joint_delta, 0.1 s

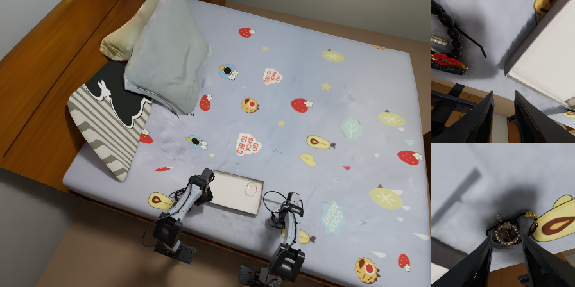R joints -5 103 71 -59 0 31, 315 -256 61, -1 1 -100, -59 -81 0, 49. L joints -10 97 74 -72 9 -48, 272 155 104, -11 -14 -98, 62 -78 4, 35. Camera 42 16 1375, 41 13 -90, 31 -95 0

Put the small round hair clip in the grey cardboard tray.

R500505481523502499501 L541416420515453644495
